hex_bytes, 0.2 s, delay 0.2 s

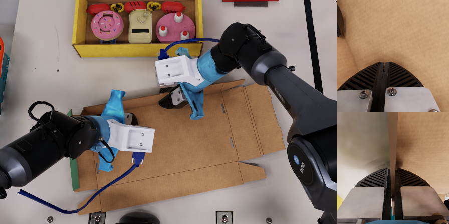R -13 666 218, -58 80 -16, 19 -6 -98, 2. L -89 666 149, 31 92 25, -19 31 -93, 0. Camera 834, -1 96 27, 100 1 0

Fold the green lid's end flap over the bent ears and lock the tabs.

7FA8017FA8047FB7EDFFF80C7F97AC7F77FD802FFF
